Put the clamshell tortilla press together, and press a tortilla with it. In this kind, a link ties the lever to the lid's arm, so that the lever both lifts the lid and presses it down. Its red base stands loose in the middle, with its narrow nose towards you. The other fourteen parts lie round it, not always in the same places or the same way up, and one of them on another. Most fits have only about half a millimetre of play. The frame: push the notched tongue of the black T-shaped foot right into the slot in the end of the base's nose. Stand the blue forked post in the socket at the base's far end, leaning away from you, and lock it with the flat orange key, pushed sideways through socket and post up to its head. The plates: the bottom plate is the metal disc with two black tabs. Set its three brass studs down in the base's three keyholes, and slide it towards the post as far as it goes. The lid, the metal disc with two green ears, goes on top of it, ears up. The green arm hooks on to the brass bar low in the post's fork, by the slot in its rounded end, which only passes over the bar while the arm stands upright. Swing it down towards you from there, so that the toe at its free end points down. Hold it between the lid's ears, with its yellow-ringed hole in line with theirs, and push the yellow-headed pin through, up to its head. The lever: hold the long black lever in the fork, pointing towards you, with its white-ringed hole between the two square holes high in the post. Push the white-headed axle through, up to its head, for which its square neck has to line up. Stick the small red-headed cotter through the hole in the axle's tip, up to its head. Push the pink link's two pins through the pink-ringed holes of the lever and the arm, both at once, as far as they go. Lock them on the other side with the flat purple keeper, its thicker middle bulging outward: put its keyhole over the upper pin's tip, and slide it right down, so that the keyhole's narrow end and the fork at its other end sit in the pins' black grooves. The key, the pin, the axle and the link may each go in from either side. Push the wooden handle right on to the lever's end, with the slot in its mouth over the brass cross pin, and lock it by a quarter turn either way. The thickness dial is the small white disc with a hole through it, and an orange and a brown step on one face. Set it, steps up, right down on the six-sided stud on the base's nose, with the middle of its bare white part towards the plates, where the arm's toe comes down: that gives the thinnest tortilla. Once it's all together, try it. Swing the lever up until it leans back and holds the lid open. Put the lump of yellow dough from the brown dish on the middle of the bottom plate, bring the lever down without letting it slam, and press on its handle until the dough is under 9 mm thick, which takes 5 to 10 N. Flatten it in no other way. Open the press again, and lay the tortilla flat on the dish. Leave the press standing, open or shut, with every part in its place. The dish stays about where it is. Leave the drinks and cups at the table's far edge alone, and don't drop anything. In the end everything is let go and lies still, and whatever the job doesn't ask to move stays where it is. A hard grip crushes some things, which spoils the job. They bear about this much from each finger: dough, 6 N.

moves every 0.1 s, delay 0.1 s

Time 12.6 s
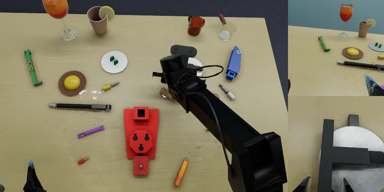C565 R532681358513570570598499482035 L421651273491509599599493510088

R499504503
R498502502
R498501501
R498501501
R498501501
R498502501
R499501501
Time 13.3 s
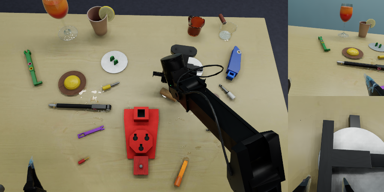C565 R532681359513570570598500482035 L421651273491509599599493510088

hold
hold
R500501500500500501465
R500501500500500500465
R500501500500500500479
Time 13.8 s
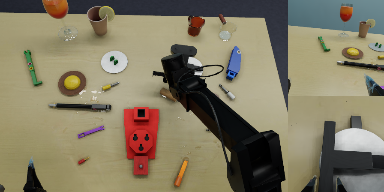C565 R532681359512570570599501483018 L421651273491509599599493510088

R500501499500500500487
R500501499500500500487
R500501499500500500487
hold
hold
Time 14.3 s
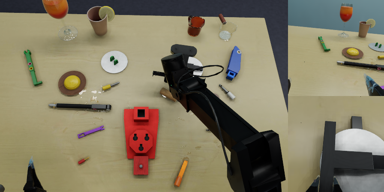C565 R532681359512570571598501483014 L421651273491509599599493510088

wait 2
R500495499
R500490499
R499481494499499500490
R498473492500498500490
R495471481500494500490
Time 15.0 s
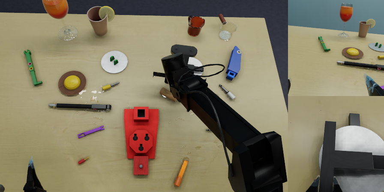C565 R532680357512572569599500483014 L421651273491509599599493510088

R492477472500490500490
R492484475500490500490
R491486476501490500490
R491486472501489500490
R490486467501488500490
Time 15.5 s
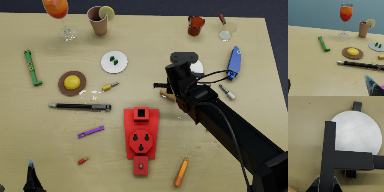C565 R531674344503575566600499497014 L421651273491509599599493510088

R491487480502491501490
R491489481502491501490
R491489474502489501490
R489488467501487500490
R491488480502491501490
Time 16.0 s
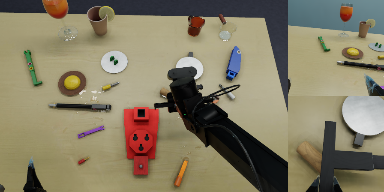C565 R529671328492577564599499513014 L421651273491509599599493510088

R491490480502491501490
R491492473502489500490
R489491466501486500490
R490490480502490501490
R491492480502490501490
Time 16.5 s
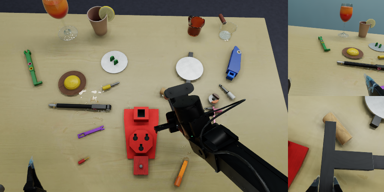C565 R526669314482578561595499530014 L421651273491509599599493510088

R491494473502488501490
R488493466501485501490
R490492480502490501490
R491494480502489501490
R491497472501487500490
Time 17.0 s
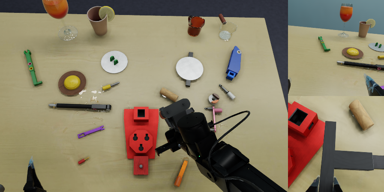C565 R523668301472578556589500545014 L421651273491509599599493510088

R488496467501485501490
R486497466501484501490
R487499465501483501490
R488499470501484501490
R488501470501484502490
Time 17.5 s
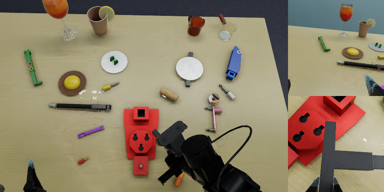C565 R520669284459578548577500564014 L421651273491509599599493510088

R487502467501483502490
R488501473501485502490
R487502474502484502490
R487505470502482502490
R488503477502485503490
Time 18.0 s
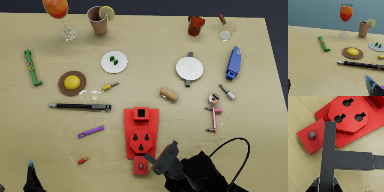C565 R517672270449578536559502581014 L421651273491509599599493510088

R486503478502484504490
R485505474503482504490
R487503479502485504490
R487504481503485504490
R485507478504483505490
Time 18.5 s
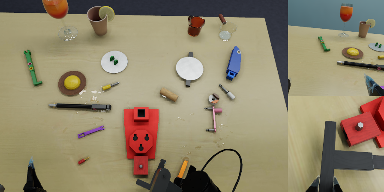C565 R513676257440576523538503592014 L421651273491509599599493510088

R484510473503480505490
R485509476503481505490
R488504486503487505490
R489503488502489505490
R489503489502489505490
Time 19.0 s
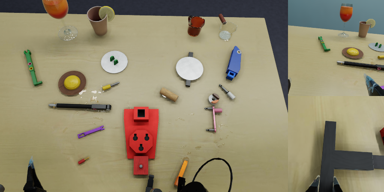C565 R510681247433573509516502599014 L421651273491509599599493510088

R490504488502489504490
R492500493501493503490
R492500497501494504490
R492501499501493504490
R493500503502494504490
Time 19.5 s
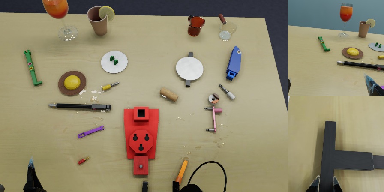C565 R508684243430572502504502600014 L421651273491509599599493510088

R495498506502496503490
R496497509501497502490
R496497510
R496497507
R496497503
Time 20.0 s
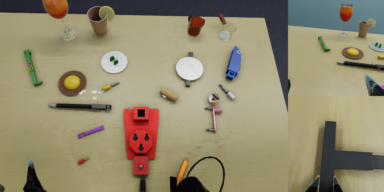C565 R507685246429571500501500600014 L421651273491509599599493510088

R497497501
R497497500
R497497500
R496497500
R496497500
R497497500
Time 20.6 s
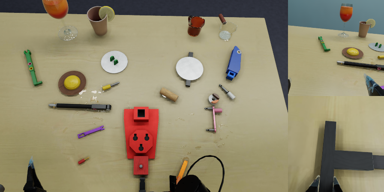C565 R507685247429570500500500600014 L421651273491509599599493510088

R498498500
hold
hold
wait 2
R499501501
R499502502501500499490
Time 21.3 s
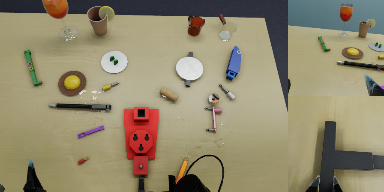C565 R506684247428570499499501600014 L421651273491509599599493510088

R499502502
R500501504
R501501506
R501501508
R502502508
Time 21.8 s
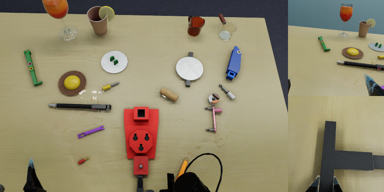C565 R505684248428570499499500600014 L421651273491509599599493510088

R502502506
R501501508
R501501508
R501500507
R501500506
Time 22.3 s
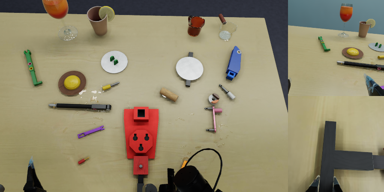C565 R506685251429570500499500600014 L421651273491509599599493510088

R500500507
R500500506
R501500506
R501500507
R500500506
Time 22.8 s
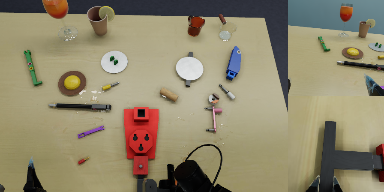C565 R506685254429570499499500600014 L421651273491509599599493510088

R500501506
R501501507501500499490
R501500506
R501501505
R502501506502502499490
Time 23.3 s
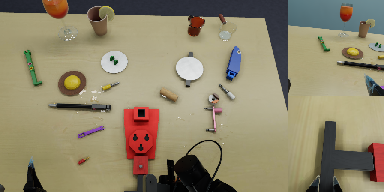C565 R506685257429570499499500600014 L421651273491509599599493510088

R502501505
R501501504
R501501504
R501501504
R501501504
R501501504
R501501504
R501500504
R501501504
R501501504
R501500502500500500490 L503500501498501497500
R500500500 L506499502495503495500
R500500500499500500514 L510496504492505491460
R500500501499500500514 L514495505489506487460
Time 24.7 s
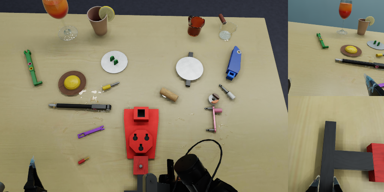C565 R505685257429570499499500600015 L422651274493513599599490508082

R502498500500500500512 L516497505487507485472
R505497498 L517498505486507484491
R510492496 L518498505485506484500
R516490495 L518497505485505484500
R520486495497500499500 L517498504485504484500
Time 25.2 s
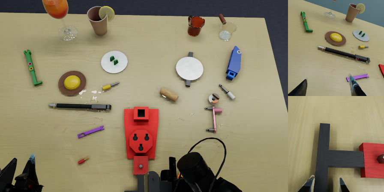C565 R507682259428569502500498600027 L429650276507533594595468504049

R522485497497501499500 L517499504484504483500
R524485505496504498530 L517498503484503483500
R525488512496508497530 L517497503483503484500
R525491519496512496519 L516498503484502485500
R525494523495515495500 L515499502485501486500
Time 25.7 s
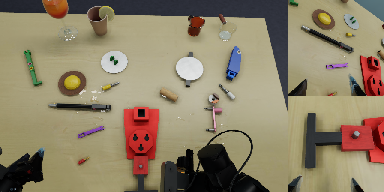C565 R517675265430571508509499600055 L436648279521551583584447511049

R520498519496513496500 L511499500488501490500
R520499520496513496500 L511498501488501490500
R522499523495515496500 L513498501487500489500
R519498521496514496500 L511498501489500490500
R520499520496514497500 L511498500488500490500
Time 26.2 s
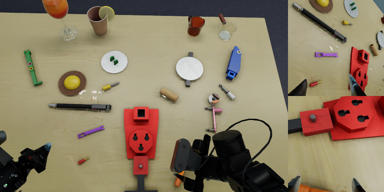C565 R526672278437574522531499595056 L441647281531562572574437523049

R522498523496516497500 L512498501486500489500
R519499520496514497500 L510498501488499491500
R519499520497514498500 L511498500488499491500
R521500523496516498500 L512497500486499490500
R519499520497514498500 L511498500488499491500
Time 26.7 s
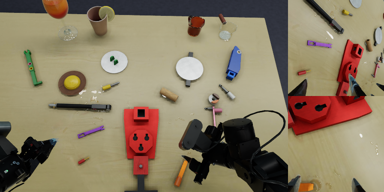C565 R534670289445577533551499586056 L445646283539569561564432536049

R519499521498515499500 L511498499487498491500
R521499524498516499500 L513498499485498490500
R518499522498514499500 L511497499488499491500
R518499523498515499500 L511498499487498491500
R520500525498517499500 L512497500485497490500
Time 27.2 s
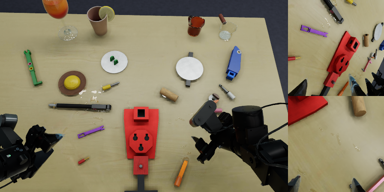C565 R543669301456578544569498572056 L449645284546573550553432551049

R518500521499514499500 L510497499487498492500
R519499522499515500500 L511498498486498492500
R521500525499517500500 L512497499484497491500
R518500521499514500500 L511497498487498492500
R519501522500515500500 L511497497486497492500
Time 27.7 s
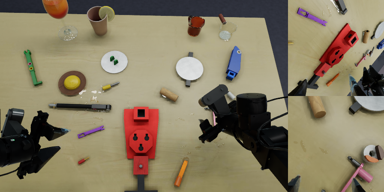C565 R551669313468578553584498554056 L453644286553576537542438567049

R521501526500517500500 L512496498484497492500
R517501521500514500500 L511497498486497493500
R519500522501515500500 L511497497485497493500
R521501525501517501500 L512496498483496492500
R517501521501514501500 L510497498486497493500
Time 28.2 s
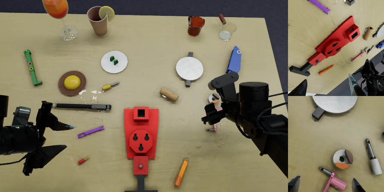C565 R558669325480577560594497535056 L457643288559577525532449580049

R519501521501515501500 L511497496485497493500
R522501525501517501500 L512495497483496492500
R518501521501515500500 L510496497486496493500
R520502521501516500500 L510496497485496493500
R522502525502517501500 L512494498482495493500
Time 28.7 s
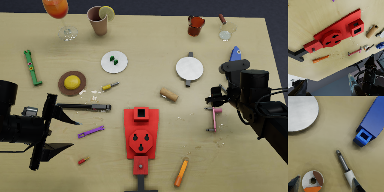C565 R566670336494576565599497513056 L461642289564575514522464590049

R518502520502514501500 L511495497485496494500
R519502519502515501500 L510496495485496494500
R518501520502515501500 L510495497485496494500
R517501520502514501500 L510495497485496494500
R512502511501509500500 L507496495489498496500
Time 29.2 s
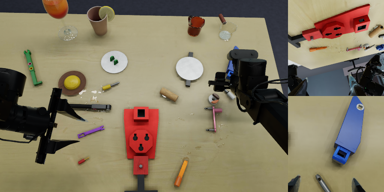C565 R573671347507573568600499491056 L465641291569572504514481597049

R511501508501508500500 L506495495490498496500
R510501509501508500500 L506495496491498496500
R510501510501508500500 L507496496491498496500
R509501508501507500500 L506496495492498497500
R508501505500506500500 L505496495492498497500
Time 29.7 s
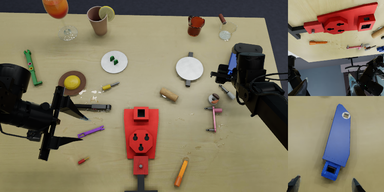C565 R577671353514571569598500480056 L467641291571570499510491599049

R508500505500506500500 L505496496493499497500
R507500505500505500500 L505496496493499497500
R507502504500505500500 L505496496493499497500
R506503502499505499500 L504495495494499497500
R505501500499504499500 L503496495496499497500
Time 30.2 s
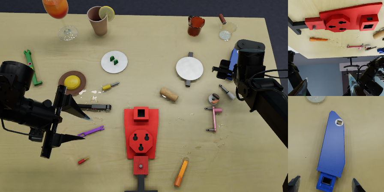C565 R579672356518570569597501474056 L468640292572569496508497600049

R504500498 L503496495497500497500
R502501497 L503497495497500498500
R502501497 L502496495497500498500
R502501497 L501497496
R502501498 L501498498
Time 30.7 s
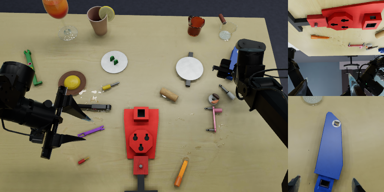C565 R580672357519570569596501472056 L468640291574567494508500600049

R502500498
hold
hold
hold
hold
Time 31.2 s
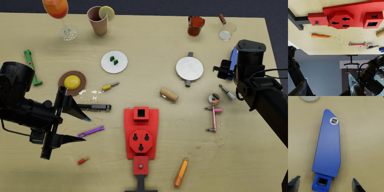C565 R581672356520570568596500471056 L469639290574567494507501600049

R503509510
R505516517
R505517514
R504515512
R503511514
R502512513
